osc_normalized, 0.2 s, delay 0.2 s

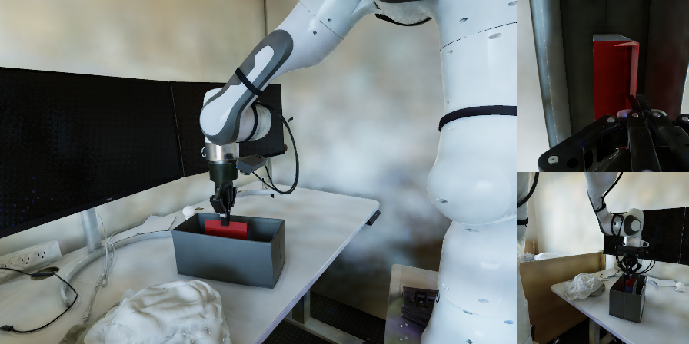R 541 -76 152, -1 6 -100, -17 98 6, 3. Camera 133 511 458, 44 -86 -24, -89 -45 -4

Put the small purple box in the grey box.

[0.002, 0.000, -0.013, 0.000, 0.000, 0.000, 1.00]
